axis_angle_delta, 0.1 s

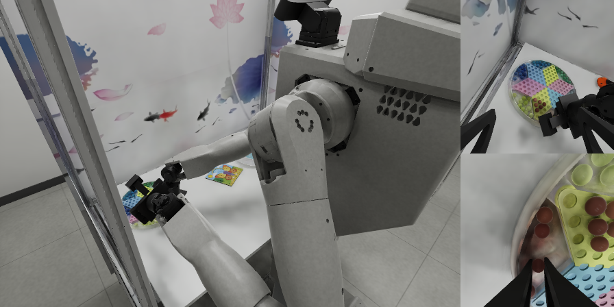R 483 273 18, 8 7 -99, 82 56 11, 13. L 386 403 230, 89 4 -46, 21 -92 34, 89. Camera -262 582 830, 63 -54 -56, -65 -76 0

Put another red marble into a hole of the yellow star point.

right position: 0.2 -0.5 0.2; rotation: -0.78 0.62 -0.08 0.5; gripper: 0.9
left position: 0.0 0.2 0.1; rotation: 0.45 -0.47 0.76 0.4; gripper: 9.0
